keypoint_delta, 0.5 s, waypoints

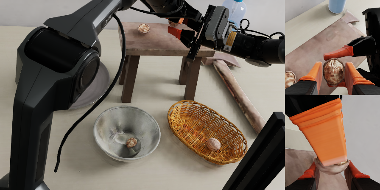R 151 449 704, -92 2 40, 34 -45 82, 34. L 140 418 695, 46 70 55, 82 -9 -57, 30. Camera 704, 10 71 70, 99 -14 0

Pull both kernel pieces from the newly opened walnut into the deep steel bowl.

R500500500502497506498503494 L500500500481502513521498486
